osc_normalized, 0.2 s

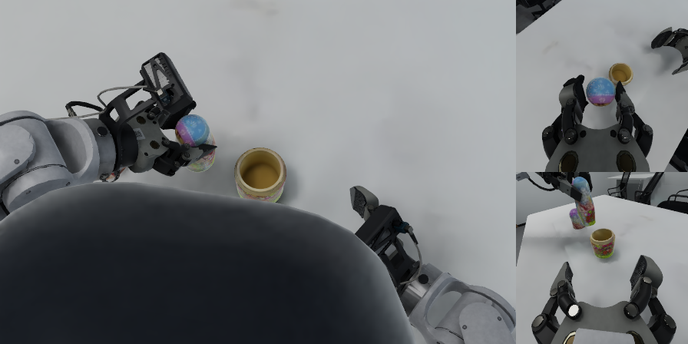R 404 -81 93, 53 84 -14, 84 -54 -7, 107. L 474 111 157, 53 -63 -56, -77 -64 0, 51. Camera 124 -36 985, 35 6 -94, 17 -98 0

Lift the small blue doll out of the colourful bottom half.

[0.000, 0.000, 0.000, 0.000, 0.000, 0.000, -0.79, -0.002, 0.088, -0.126, 0.003, 0.000, -0.004, 0.43]
